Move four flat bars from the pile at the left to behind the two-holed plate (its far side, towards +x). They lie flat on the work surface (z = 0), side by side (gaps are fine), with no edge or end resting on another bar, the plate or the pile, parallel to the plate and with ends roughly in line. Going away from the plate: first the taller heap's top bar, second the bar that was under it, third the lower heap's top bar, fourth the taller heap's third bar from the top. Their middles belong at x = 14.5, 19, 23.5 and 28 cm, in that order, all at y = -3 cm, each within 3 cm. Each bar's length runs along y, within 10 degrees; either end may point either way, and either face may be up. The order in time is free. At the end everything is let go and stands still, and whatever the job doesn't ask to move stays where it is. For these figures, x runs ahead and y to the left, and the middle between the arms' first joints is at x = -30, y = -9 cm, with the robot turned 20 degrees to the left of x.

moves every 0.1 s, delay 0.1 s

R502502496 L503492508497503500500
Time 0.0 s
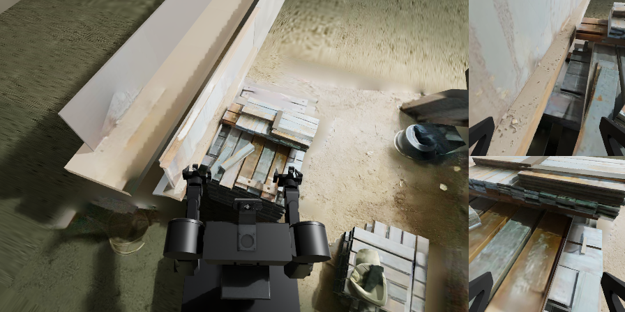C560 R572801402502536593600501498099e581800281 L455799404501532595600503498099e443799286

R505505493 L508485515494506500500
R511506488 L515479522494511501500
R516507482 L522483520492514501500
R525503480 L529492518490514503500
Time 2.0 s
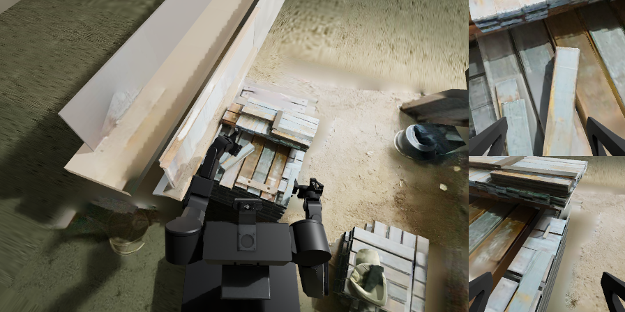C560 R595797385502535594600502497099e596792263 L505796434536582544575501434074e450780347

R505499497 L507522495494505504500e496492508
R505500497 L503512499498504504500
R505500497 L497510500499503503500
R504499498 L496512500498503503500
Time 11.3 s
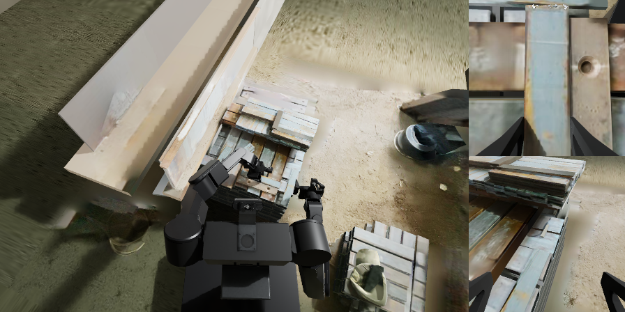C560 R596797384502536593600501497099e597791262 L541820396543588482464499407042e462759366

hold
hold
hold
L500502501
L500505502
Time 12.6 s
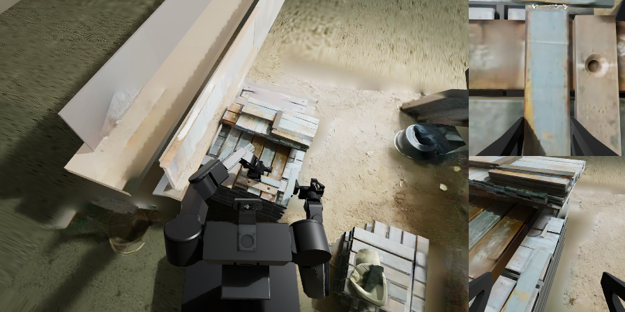C560 R596797384502536593600501497099e597791262 L542821397544588483464500407043e462758367

L500502500500500501507
L499506496
L497508496
L497506497
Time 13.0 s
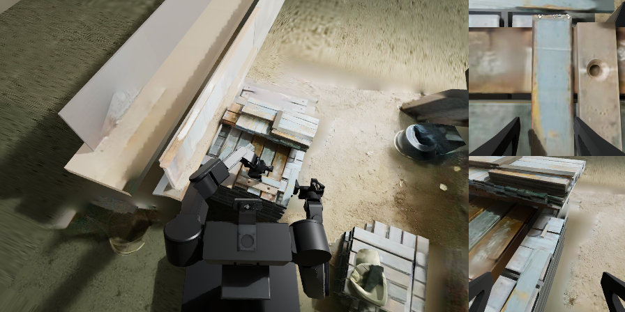C560 R596797384502536593600501497099e597791262 L543819398545588484464501407050e463757368

L497499497
L497494496
L500482496
L498473497
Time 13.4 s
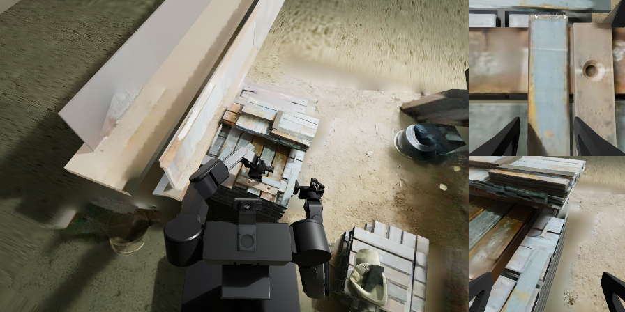C560 R596797384502536593600501497099e597791262 L543817396543588482464499407050e461758367

L494475504501494499500
L492480508501488499500
L486490511500484499500
L482498513500482499500
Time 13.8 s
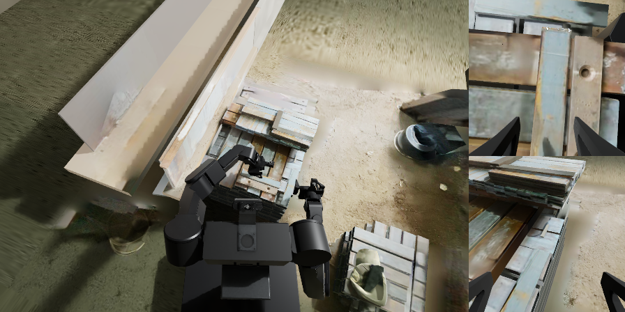C560 R596797384502536593600501497099e597791262 L540809400545589490478500402050e456760366

L477500519500482499507
L474499522500483498507
L481499517500488499500
L479500516500489500505
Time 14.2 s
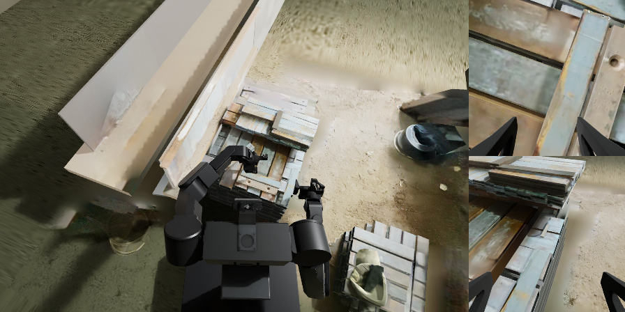C560 R596797384502536593600501497099e597791262 L532809408547588501501500400056e449763363

L477501520500486500500
L477501519500487499500
L473502520500486500505
L473502522499484500504
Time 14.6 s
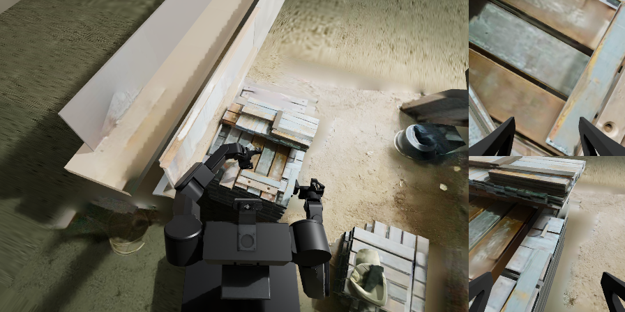C560 R596797384502536593600501497099e597791262 L524809416547588509520500402061e444763361

L477501518500488500500
L474501519500486501505
L473502522500482501505
L479503514500488500500
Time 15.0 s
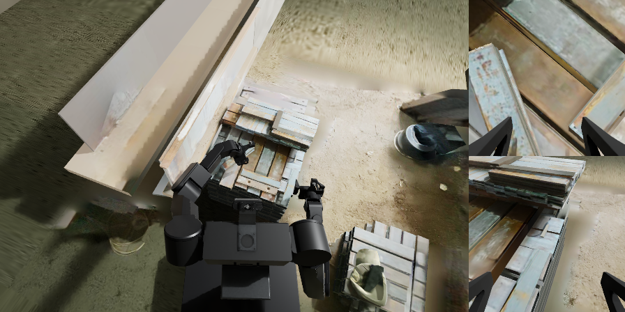C560 R596797384502536593600501497099e597791262 L516808425543588519541500409067e441764360

L483505510499488500505
L483506512499483500505
L489504507500489499500
L494506502500490499500
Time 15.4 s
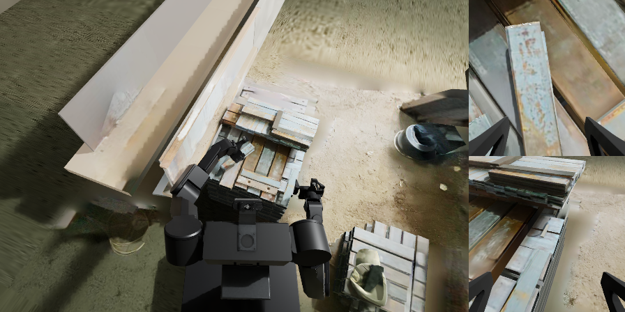C560 R596797384502536593600501497099e597791262 L510810429539588525555499417071e440766358

L493509504500485500500
L498512500500491499500
L502511497
L503508499500499500500
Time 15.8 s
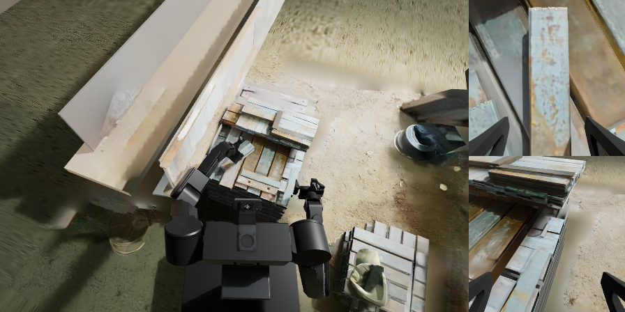C560 R596797384502536593600501497099e597791262 L508813430535588531566500425071e440769355

L501505500
L501508499
L500510499
L500511498
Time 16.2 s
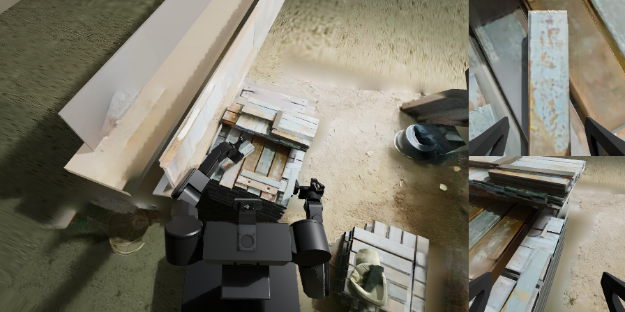C560 R596797384502536593600501497099e597791262 L508814431535588532567501426071e441770355

L500510497
L501509497
L501507498
L502505498
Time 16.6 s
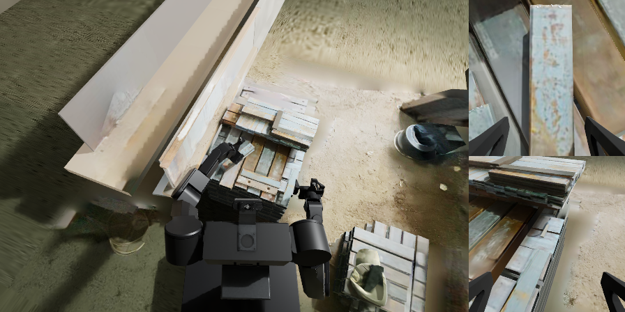C560 R596797384502536593600501497099e597791262 L507816431535588532567500426071e441770355

L502504498
L502503498
L501504498
L501503498
L500503498
hold
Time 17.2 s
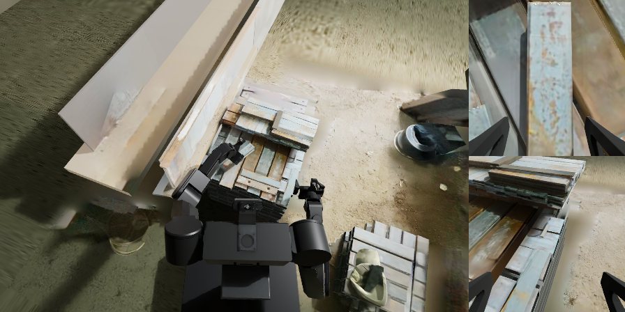C560 R596797384502536593600501497099e597791262 L508817431535588532567500426071e441770355

hold
hold
hold
L500500500500500500460
L500500500500500500460
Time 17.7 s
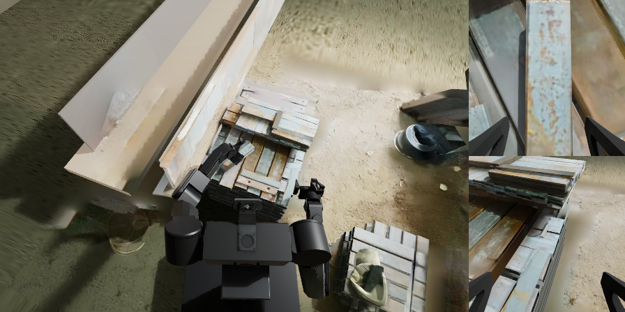C560 R596797384502536593600501497099e597791262 L508817431535588532567500426064e441770355

L500500500500500500471
L500500500500500500487
L500500500500500500487
L500500500500500500487
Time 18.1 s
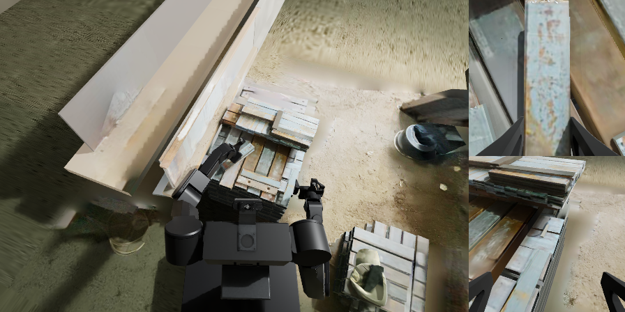C560 R596797384502536593600501497099e597791262 L508817431535588532567500426042e441770355

L500495501
L500490502
L500479503
L500470505
L503467507502503498490
L507463511504507497490
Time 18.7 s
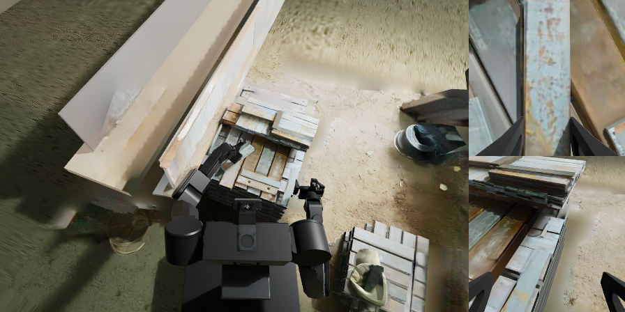C560 R596797384502536593600501497099e597791262 L508816428533591526566498425042e441769356

L512466510506513497490
L515474506506517498490
L519485498504519499490
L523489494502519499490
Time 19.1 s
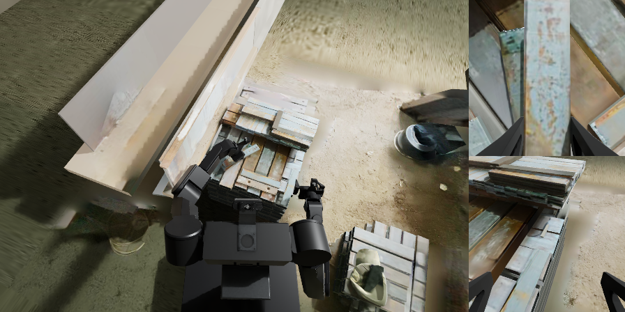C560 R596797384502536593600501497099e597791262 L514811426540589521546500411042e442765359

L529486493502518499490
L538480494503518498490
L530478499504512497490
L529480499503512497490
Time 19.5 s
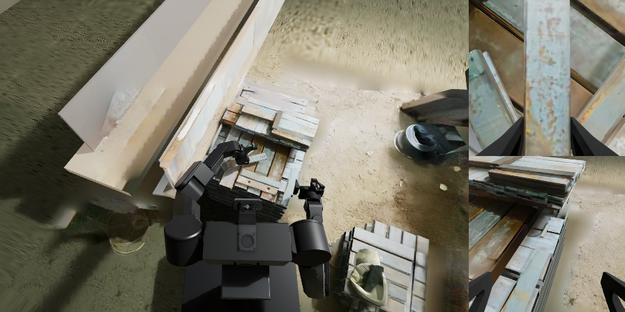C560 R596797384502536593600501497099e597791262 L522812421542590511526500403042e446762363

L529484494503517497490
L523484500503511498490
L528482498503512498490
L531482496503517498490
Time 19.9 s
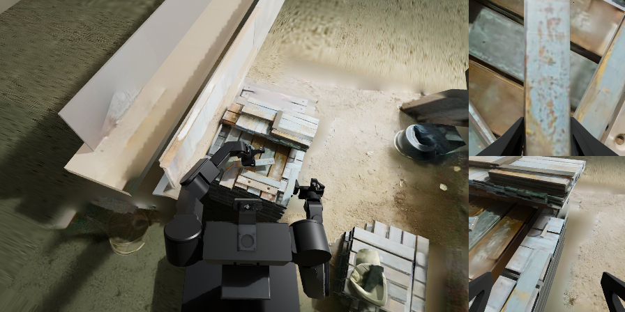C560 R596797384502536593600501497099e597791262 L532811415545589502505499400042e454758367

L532486497503519498490
L532488498503519498490
L519497499502515499490
L510502500502511500490
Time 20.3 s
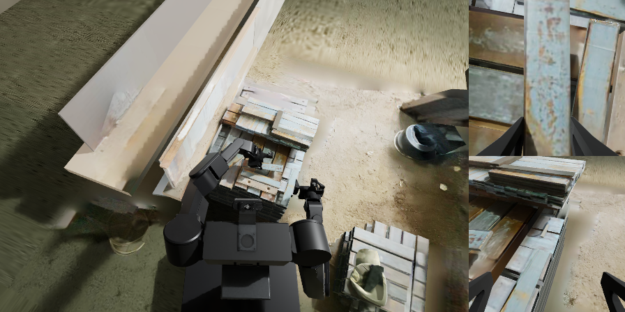C560 R596797384502536593600501497099e597791262 L543812411546588491478502403042e464751371

L504504500501508500490
L506500500501507499490
L508492503502505499490
L509490504502503498490
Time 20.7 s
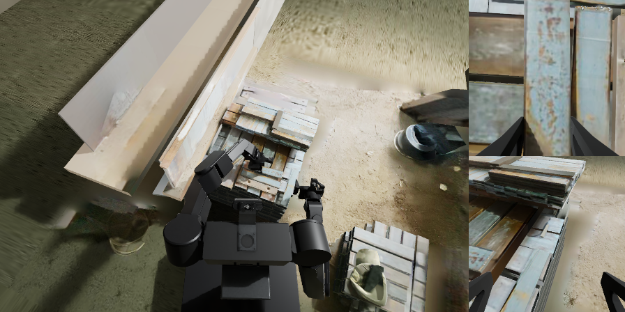C560 R596797384502536593600501497099e597791262 L543817409544589487469501405042e470748372

L507491504502503498490
L506493504502503499490
L506493504502503499490
L507492504502503498490
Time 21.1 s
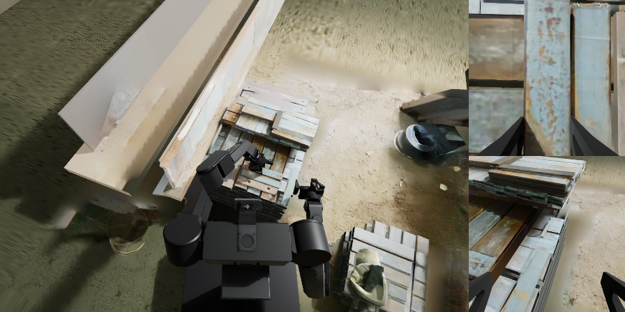C560 R596797384502536593600501497099e597791262 L543820408543589485466501406042e472747373

L507491505502502498490
L506491505
L506490505
L506489505
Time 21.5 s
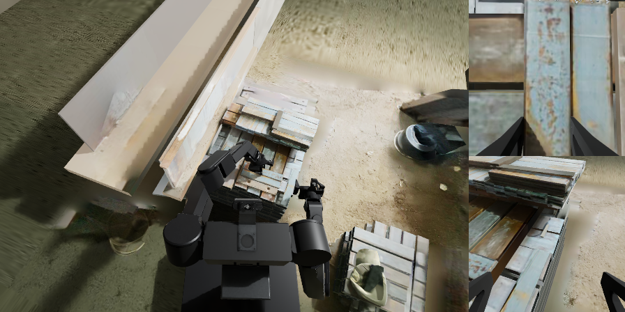C560 R596797384502536593600501497099e597791262 L544821408544589485464501407042e473746373

L506489505
L506489505
L505490505
L504492504
L502496501
L502498500
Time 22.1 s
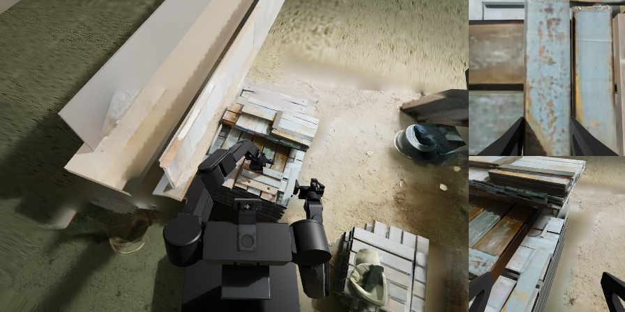C560 R596797384502536593600501497099e597791262 L544819409544589486464503407042e473745373

L502498500
L502498500
L501499500
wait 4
L501504500
L502508499
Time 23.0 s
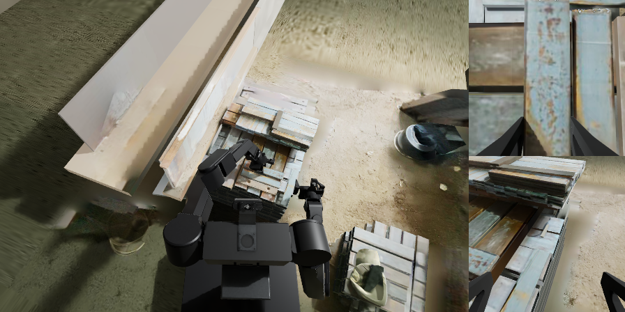C560 R596797384502536593600501497099e597791262 L545818409545588485464503407042e474745373

L500511499
L497512499
L494510501
L495509500
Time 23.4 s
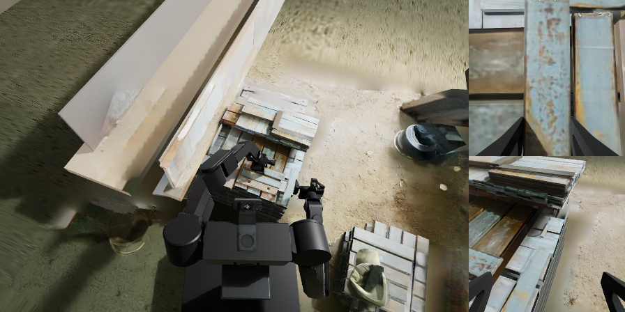C560 R596797384502536593600501497099e597791262 L546820409546588485463504407042e476745373

L495508498
L496507496
L496506494
L496505493
